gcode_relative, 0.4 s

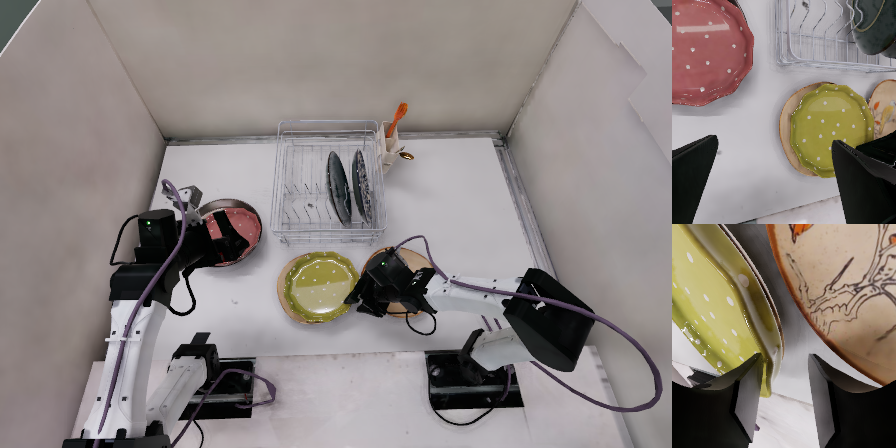R 164 -42 42, 32 45 -83, -38 -74 -55, 38. L 236 242 234, 73 -31 -61, -7 -92 39, 90. Camera -163 12 968, 52 -1 -86, -3 -100 -1

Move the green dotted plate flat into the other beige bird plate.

T1 G91 G1 X0.5 Y0.5 Z0.2 A0.1 B-0.1 C0.0 S37.7
